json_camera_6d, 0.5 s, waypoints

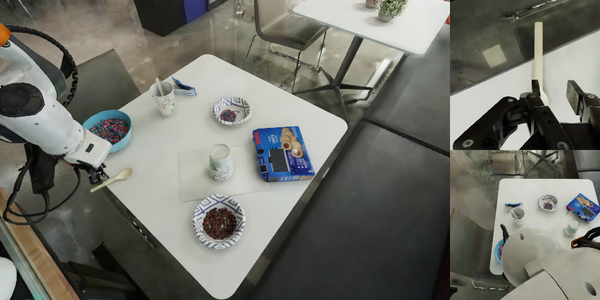R -371 67 674, -8 44 89, -45 -81 37, 36. Camera 650, -1 -57 -82
{"arm": {"position": [-0.371, 0.067, 0.674], "rotation": [-0.888, 0.376, -0.266, -0.454, -0.813, 0.365], "gripper": 0.036}}

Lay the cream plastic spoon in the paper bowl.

{"arm": {"position": [-0.368, 0.096, 0.710], "rotation": [-0.894, 0.374, -0.247, -0.446, -0.805, 0.392], "gripper": 0.030}}
